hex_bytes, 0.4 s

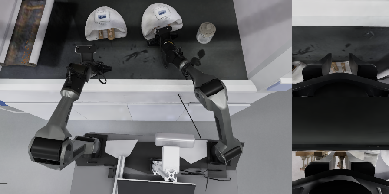R 58 830 635, -32 34 88, -94 0 -34, 18. L -226 756 389, 0 85 53, -100 0 -1, 39. Camera 852, 0 95 31, 100 0 0

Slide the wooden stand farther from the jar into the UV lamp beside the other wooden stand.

803801800800800800F5B800800800800800800892
